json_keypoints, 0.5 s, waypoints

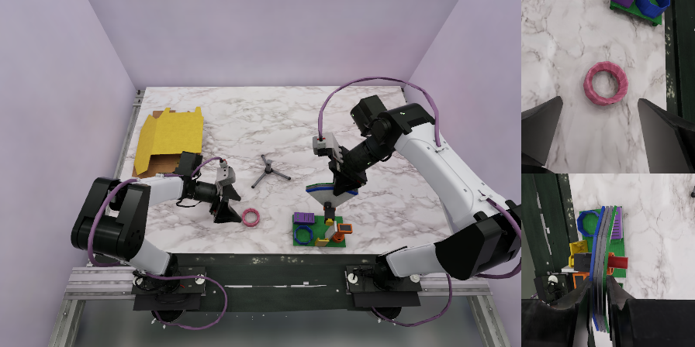R 196 -152 214, -15 58 -80, 96 -12 -27, 15. L 207 112 58, -6 -93 -37, -94 -7 33, 81. Camera -107 49 848, 48 -1 -88, -1 -100 0
{"right": {"points": [213.7, -221.4, 310.2, 179.3, -149.4, 218.9, 212.5, -153.7, 209.6]}, "left": {"points": [214.3, 223.0, 102.3, 159.4, 108.2, 74.3, 254.9, 115.5, 41.0]}}

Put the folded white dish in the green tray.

{"right": {"points": [202.7, -226.9, 271.8, 168.1, -145.3, 190.3, 187.3, -145.2, 184.7]}, "left": {"points": [193.1, 230.7, 91.2, 134.6, 119.6, 55.8, 236.3, 112.8, 56.2]}}
